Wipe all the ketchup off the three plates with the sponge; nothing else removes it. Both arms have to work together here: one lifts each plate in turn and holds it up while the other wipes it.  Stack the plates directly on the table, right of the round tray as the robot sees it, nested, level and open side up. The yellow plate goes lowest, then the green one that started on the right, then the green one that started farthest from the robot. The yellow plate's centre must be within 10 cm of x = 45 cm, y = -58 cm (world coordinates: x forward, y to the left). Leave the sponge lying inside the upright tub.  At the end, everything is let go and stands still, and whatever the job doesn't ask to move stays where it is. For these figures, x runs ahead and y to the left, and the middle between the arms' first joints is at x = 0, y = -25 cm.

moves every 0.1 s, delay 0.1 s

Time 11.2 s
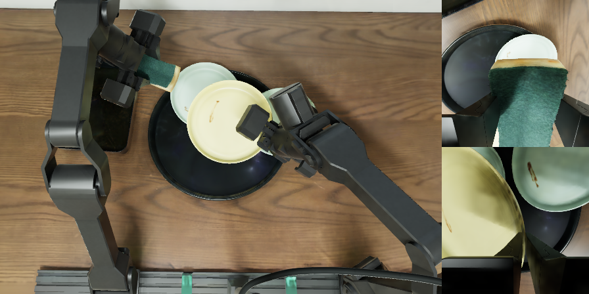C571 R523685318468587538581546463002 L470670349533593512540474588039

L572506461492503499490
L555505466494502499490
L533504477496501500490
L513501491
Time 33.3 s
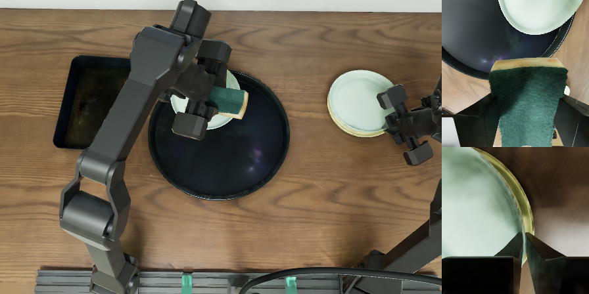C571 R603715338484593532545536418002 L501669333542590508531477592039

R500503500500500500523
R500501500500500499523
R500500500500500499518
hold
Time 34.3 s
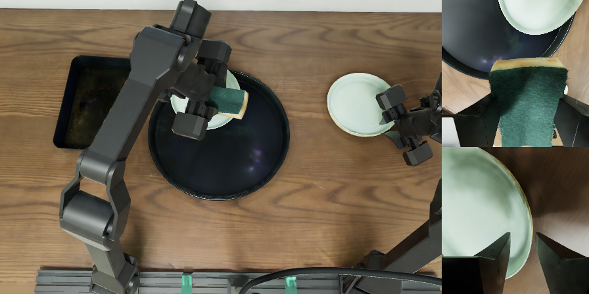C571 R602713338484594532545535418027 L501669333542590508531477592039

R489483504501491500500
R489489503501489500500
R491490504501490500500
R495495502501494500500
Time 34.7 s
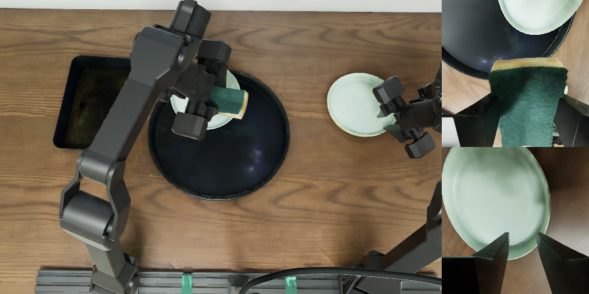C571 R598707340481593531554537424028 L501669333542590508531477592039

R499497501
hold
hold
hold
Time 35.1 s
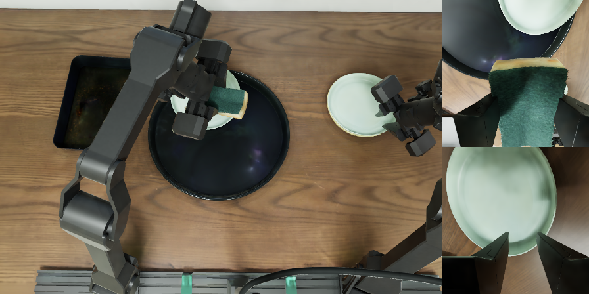C571 R598706340479593531557537426028 L501669333542590508531477592039

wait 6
R497500503500499500500
R489499511500494500500
R476499522501488500500
R463498531502482499500
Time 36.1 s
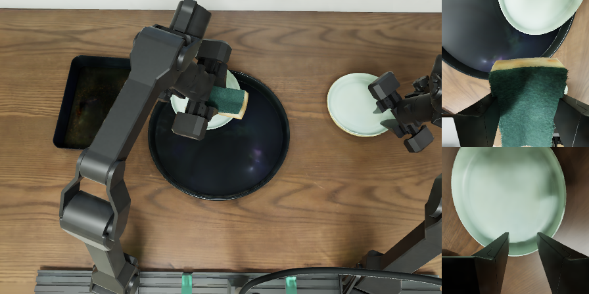C571 R595706343478593530560537429028 L501669333542590508531477592038

R450498537502477499500
R439499538503473499500
R428501535503471500500
R420504531503470500500
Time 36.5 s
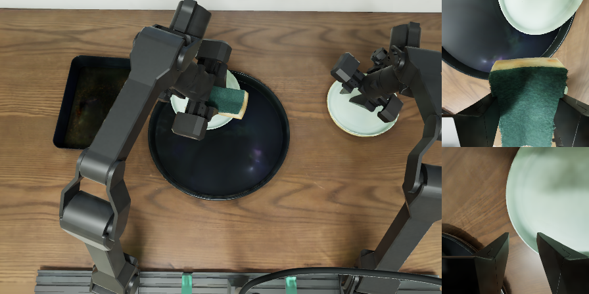C571 R574705357470592525580539454028 L501669333542590508531477592038

R415505524503469500500
R414507515503470500500
R417508506503472500500
R425508499503475500500
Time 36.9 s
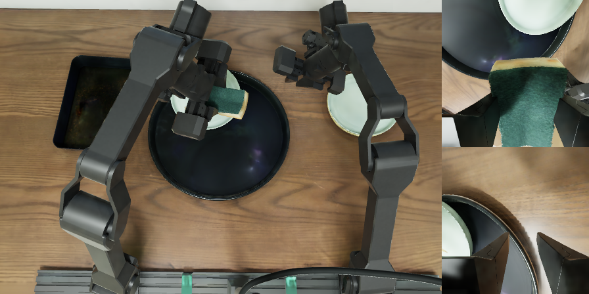C571 R541708366461591514591540493028 L501669333542590508531477592038

R438508495503479501500
R453506494502484501500
R472504495501491500500
R489502497500497500500
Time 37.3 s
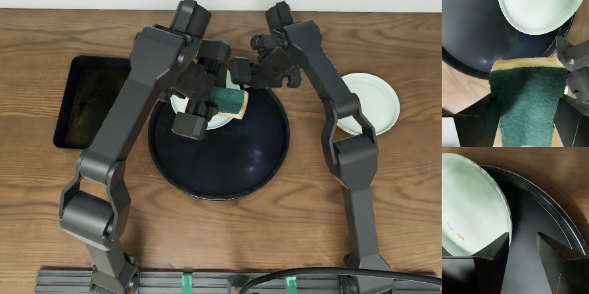C571 R518710364457590506589541519028 L501669333542590508531477592038

R499502499
R501502500
hold
hold
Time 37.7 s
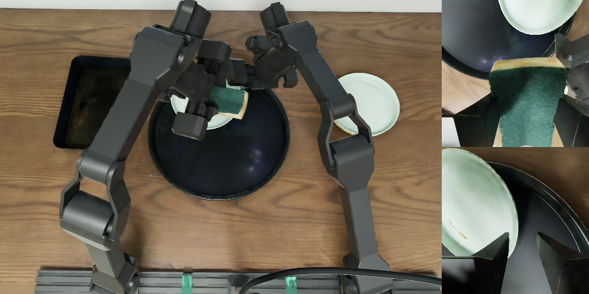C571 R517711364457590505589541520028 L501669333542590508531477592038

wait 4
R497504502501498500500
R493509503502496501500
R491511504503495501500
R493507502502496501500
R494509501
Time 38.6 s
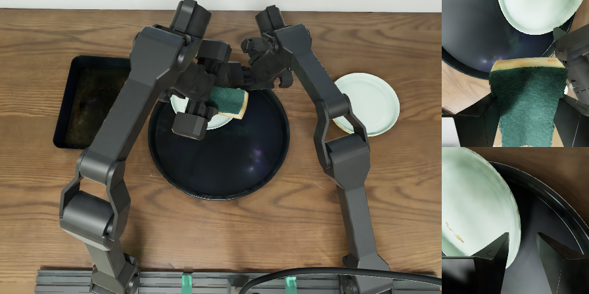C571 R515714365456590505588542525028 L501669333542590508531477592038

R494511501
R493514501
R495510500
R497505501
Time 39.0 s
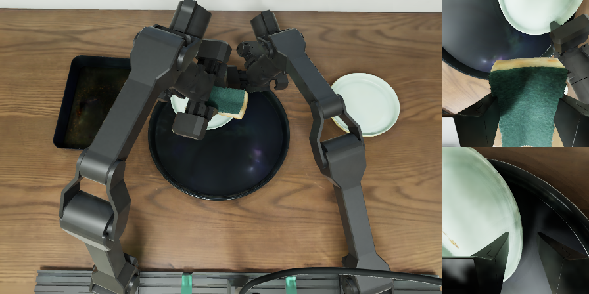C571 R512718365455589505587542526028 L501669333542590508531477592038

R499503501
R500502500500500500472
R500501500500500500472
R500500500500500500487
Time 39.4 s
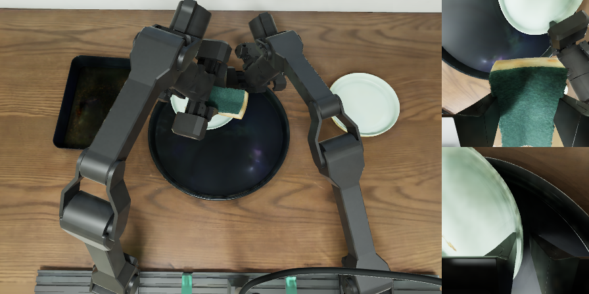C571 R512720366455589505587542526008 L501669333542590508531477592038

hold
hold
hold
R500493499
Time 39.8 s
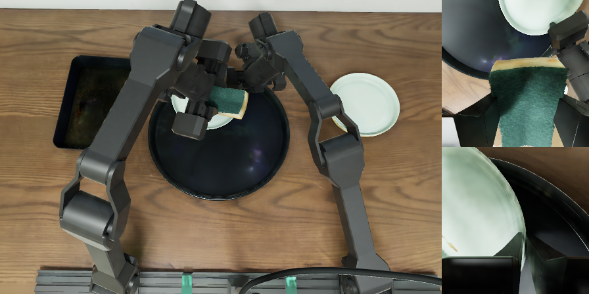C571 R512720366455589505587542527002 L501669333542590508531477592038

R501486498
R507472491500506501498
R512460485501512502499
R517458477501517503499
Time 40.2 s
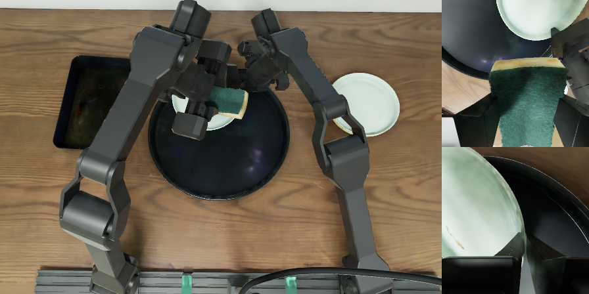C571 R513712363455589507588542522002 L501669333542590508531477592038

R520461473500519504499
R524467469499520504499
R525469468500520504499
R525471467500520504499
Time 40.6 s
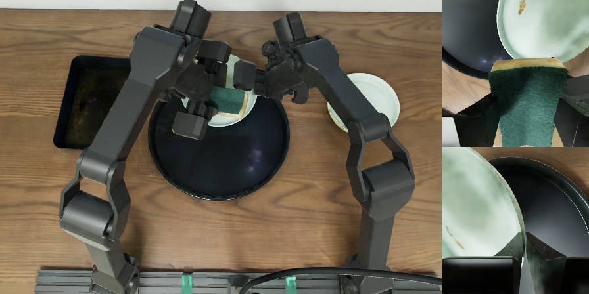C571 R522697352455587519589546498002 L501669333542590508531477592038

R526472466500520504499
R516482477500513503499
R508492490500506501499
R503497497
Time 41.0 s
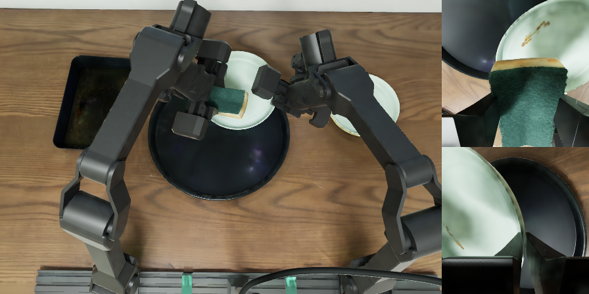C571 R529688342457586530584549479002 L501669333542590508531477592038

R502497496500502501499
R502498496
R502498496500502501499
R502497497
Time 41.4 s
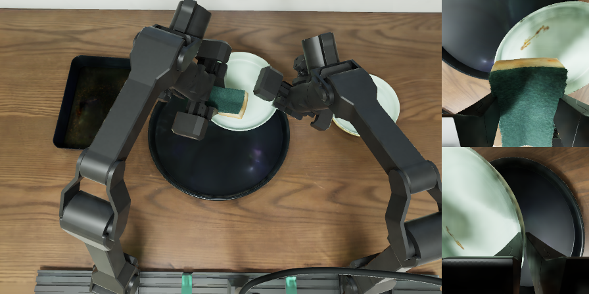C571 R530687341458585530584550477002 L501669333542590508531477592038

R502497497500502500499
R502497497
R503497497500502500499
R502497496500502501499
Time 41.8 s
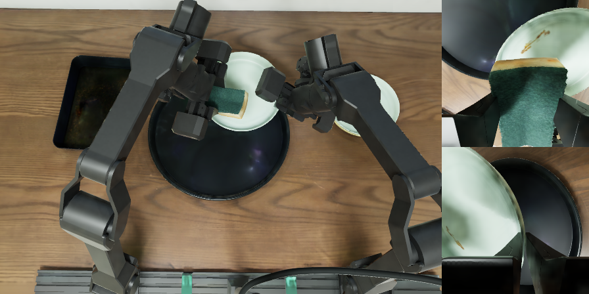C571 R531686340458585532583550475002 L501669333542590508531477592038

R502497496
R502497497500502500499
R501498498
hold
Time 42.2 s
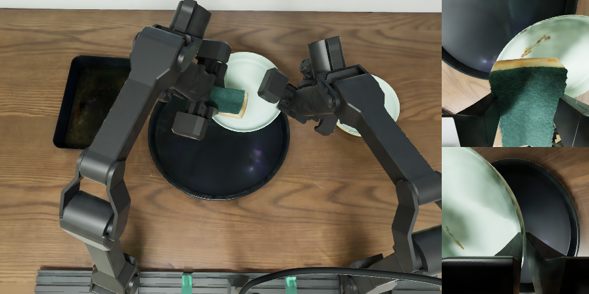C571 R532685338459585533582550473002 L501669333542590508531477592038

hold
hold
hold
L502505504500495499490
L504510506500491498490
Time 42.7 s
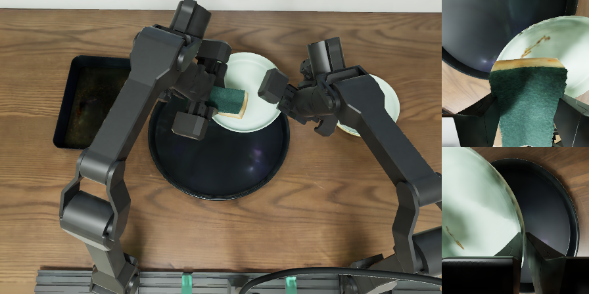C571 R532685338459585533582550473002 L501669333543590508530477592038

L504512508501489497490
L504511508501489497490
L504511508501489497490
L502507506501493499490
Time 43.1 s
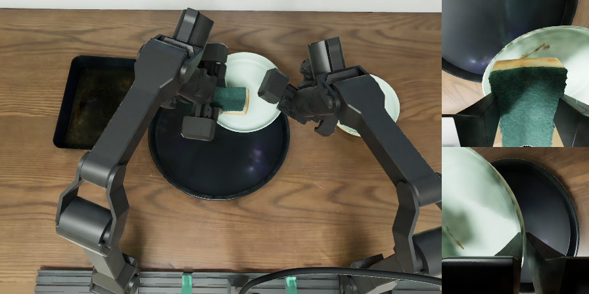C571 R532685338459585533582550473002 L503674336544589516516475596038

L502508505501493499490
L503510506501491498490
L503513507501488497490
L502508505501492498490
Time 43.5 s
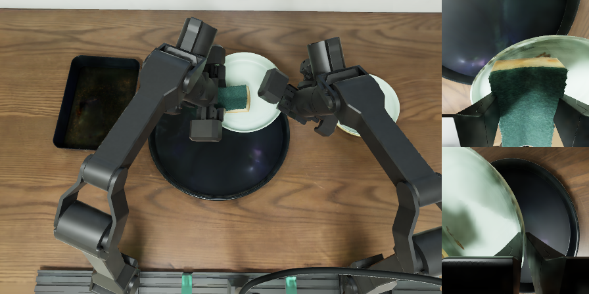C571 R532685338459585533582550473002 L504678339543588522504474596038

L502508503501496499490
L502511504
L502514505500498499490
L501509504
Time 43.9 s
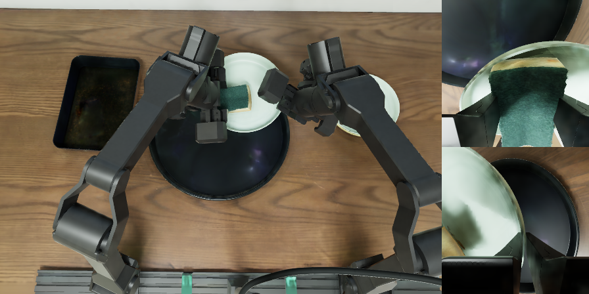C571 R532685338459585533582550473002 L505682340543586526498472596038

L501506501
L500505501
L506503501
L512501501
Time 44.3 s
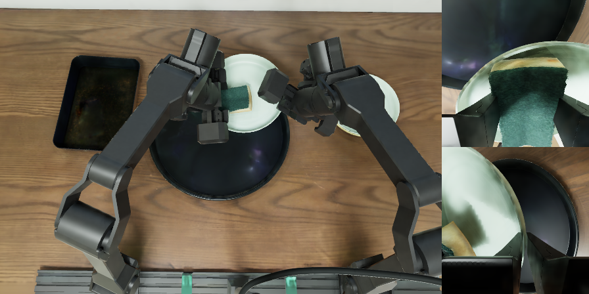C571 R532685338459585533582550472002 L505684341543586526496473596038

L515499501
L515499501
L516499501
L512500501
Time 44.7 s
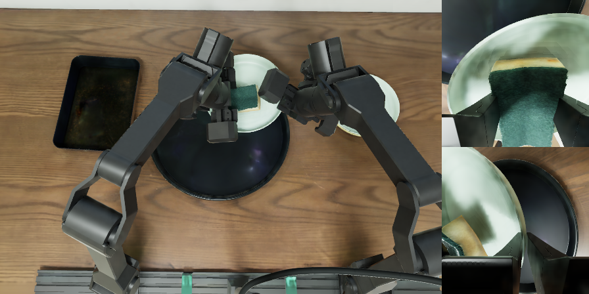C571 R533685338460585533582550472002 L511684342543586526496472596038

L500500501499500500490
L489502502498500501490
L485501503498500500490
L484501503498500500490
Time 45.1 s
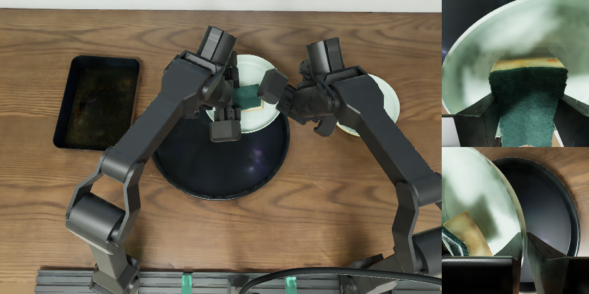C571 R532685338459585532582550473002 L511684342544587525496474597038

L484502503497500500490
L486501502497500500490
L491500501
L502500502498500500490
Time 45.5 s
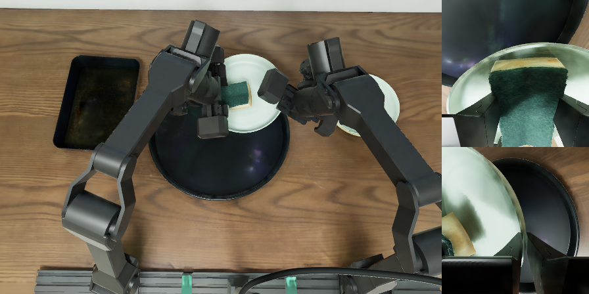C571 R532685338459585533582550473002 L505684343543587522496478597038

L511500503
L515498504497501500490
L515498504
L514498503497500500490
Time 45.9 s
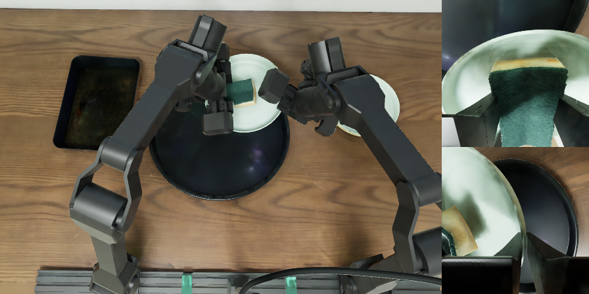C571 R532685338459585533582550472002 L508684344543588519497480598038

L513499502
L501499502
L490501500
L484503500
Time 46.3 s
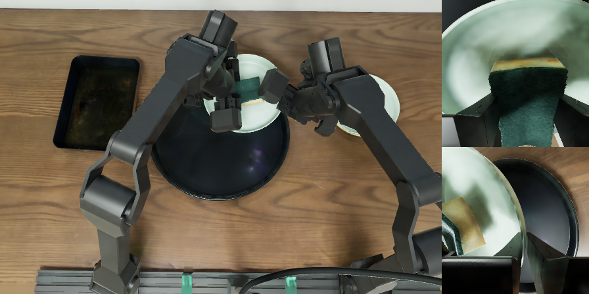C571 R532685338459585533582550473002 L511683345543588517497483598038

L484502501
L485502500
L486501500
L491494499
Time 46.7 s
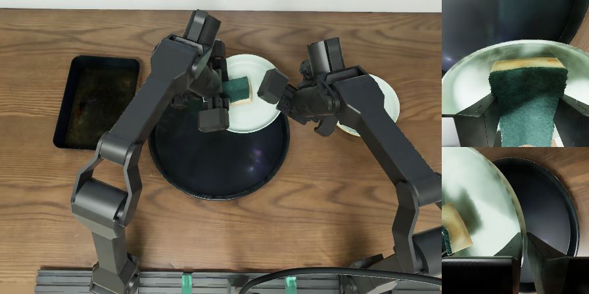C571 R532685338459585533582550473002 L505684345543588517496483598038

L495486498
L488475498
L480468498501500500490
L473466500503500500490
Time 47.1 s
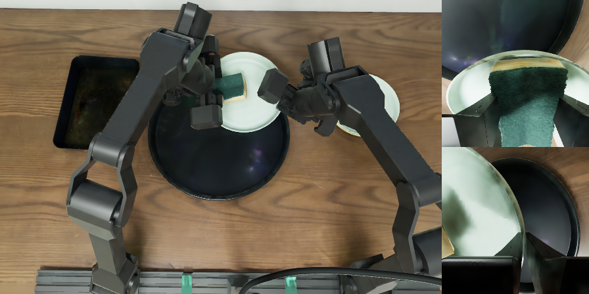C571 R532685338459585533582550473002 L501678345544588517497483599038

L470469502504500501490
L473475502503500501490
L478481501502500500490
L489490501
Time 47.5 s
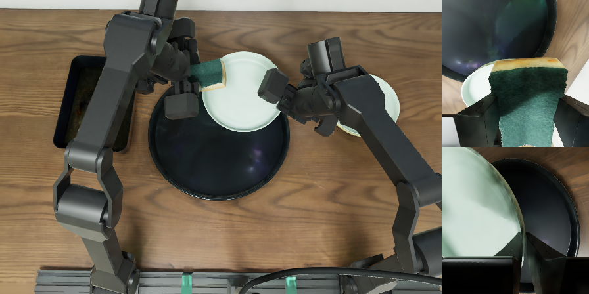C571 R532685338459585533582550473002 L490666346543588520496479598038

L497496501
hold
hold
hold
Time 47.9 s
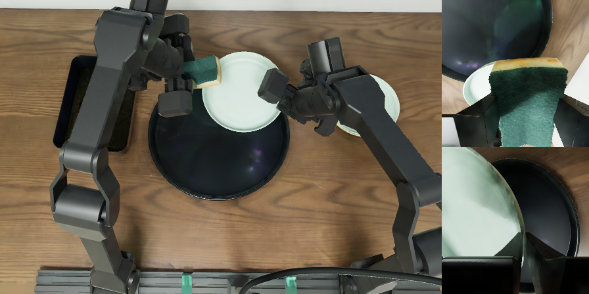C571 R532685338459585533582550473002 L488664346543588521497478598038

hold
R505501503500501500499
R520507509499506500499
R541516515496511500499
R561522518495516500499
R576527517494520500499
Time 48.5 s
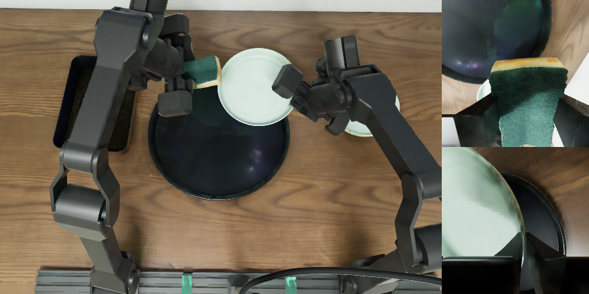C571 R543689342463586534579549462002 L488664346543588521497478598038

R585531511493523500499
R589532503492524501499
R587530494493523502499
R580528488494521502499
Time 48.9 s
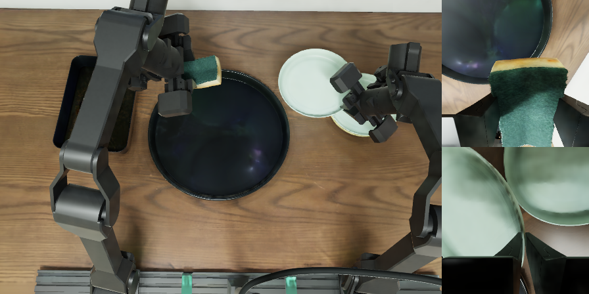C571 R577701345473589536562545435002 L488664346543588521497478598038

R568524484495518502499
R550519484496514502499
R530511489498509501499
R511505496499503501499
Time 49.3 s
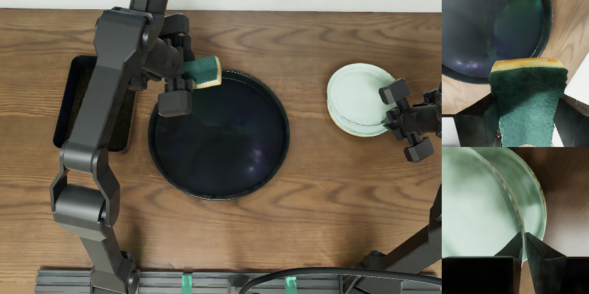C571 R602709339480591536543541420002 L488664346543588521497478598038

hold
hold
hold
hold
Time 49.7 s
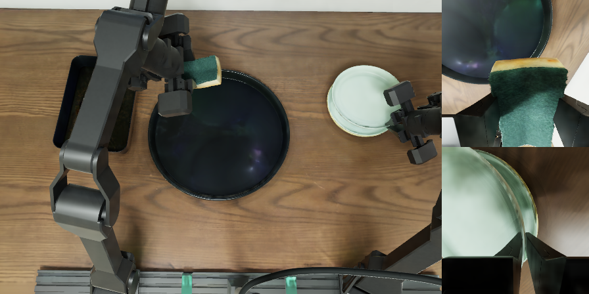C571 R603710339479591536542541419002 L488664346543588521497478598038

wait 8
L487511508499495503490
L450538527494483508490
L404572539487470513490
L368595534482462517490
L414562515488476511490
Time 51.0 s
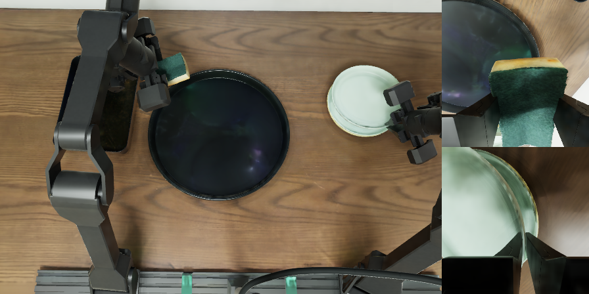C571 R603710339479591536542541419002 L463683356526594520472488595038

L417558500488477510490
L410562490487475510490
L418556485487478508490
L463526490494490504490
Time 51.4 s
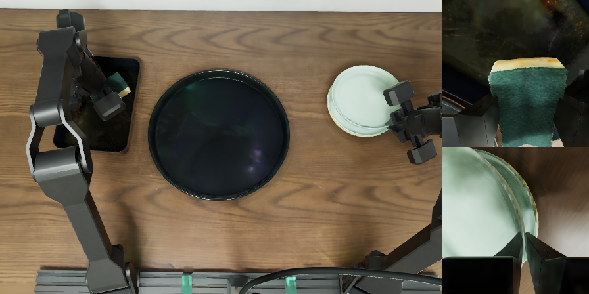C571 R603710339479591536542541419002 L425710356506600507441498581038

L498503501
L502499501
hold
hold
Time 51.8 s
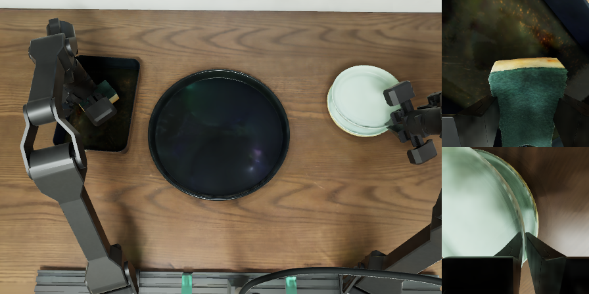C571 R603710339479591536542541419002 L421713355504600505438499578038

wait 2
R500503499 L500506500
R499505499 L500512500
R500505500499500500499 L500511500
R501504500 L500512500
R500504500 L500513500
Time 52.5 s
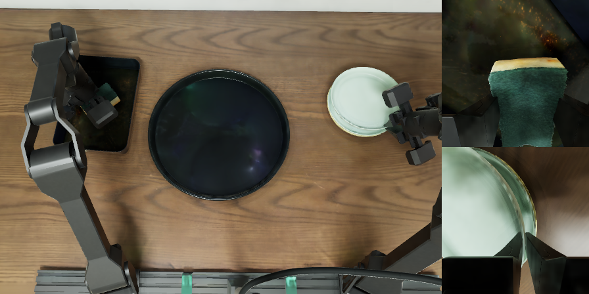C571 R603712339479591535542541419002 L421717354504600505438499578038

R500504500 L500511500
R500503500 L500506500
R500503500 L500504499
R500502500500500499523 L500503500500500500527
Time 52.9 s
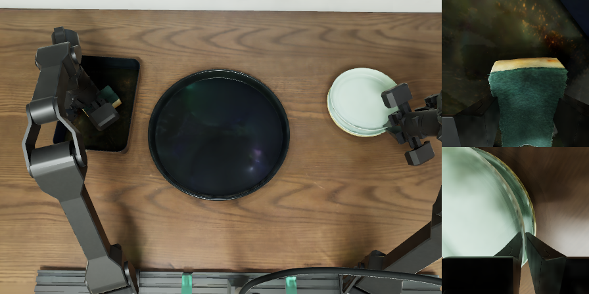C571 R603713339479591535542541419002 L421720354504600505438499578038

R500502500500500500523 L500501500500500500527
R500500500500500500518 L500500500500501500525
L500500500500500500505
hold
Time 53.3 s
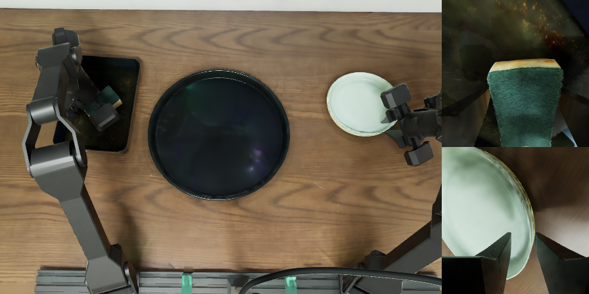C571 R603713339479591535542541419023 L421720354504600505438498578065

hold
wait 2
R501507499496500498500
R501513498493500496500
R501515497491500495500
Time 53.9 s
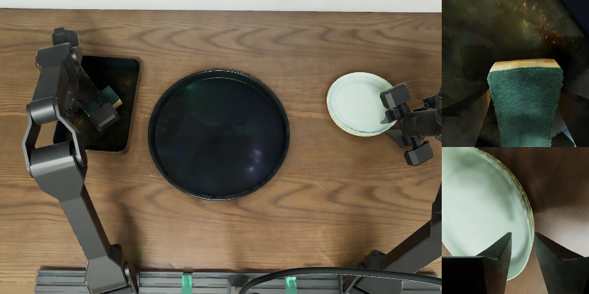C571 R603715339481593532543538418023 L421720354504600505438498578064

R502515496491500495500
R501510498495500497500
R500506499
R500503500
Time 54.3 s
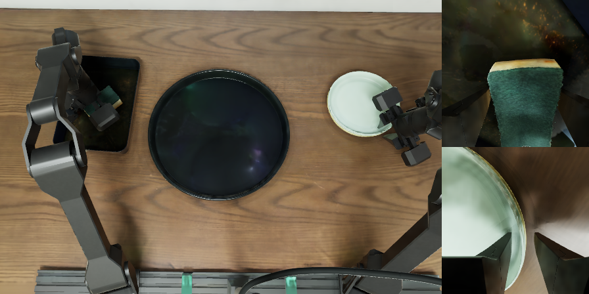C571 R603719338486596524545527415023 L421720354504600505438498578064

R500491499499500501505 L500489499499500500512
R500478499499500501505 L500476498500500500512
R499462502 L502462494503500501505
R497455502 L503454488506500501500
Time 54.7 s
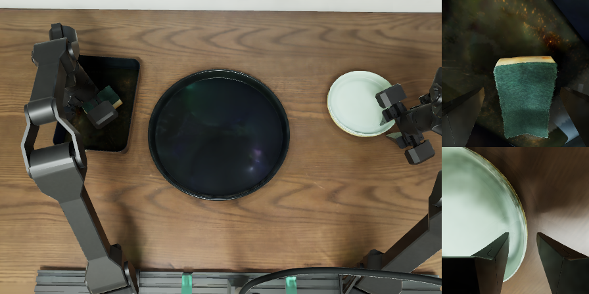C571 R604714338485596523545527415028 L421714354504600504438499578077

R497458505 L503460487507500502500
R497466503 L504468487507500502500
R498483502 L502484492504500501500
R499494501 L501495498
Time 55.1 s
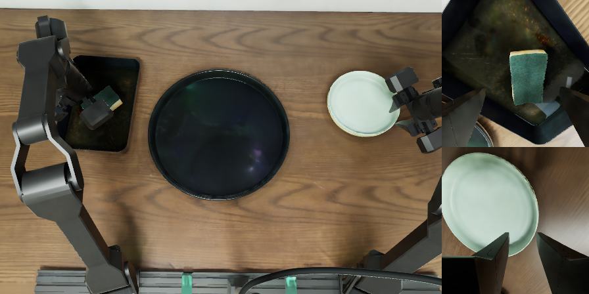C571 R603699339485596523545527415028 L423700349501599513438490578076

hold
hold
hold
hold
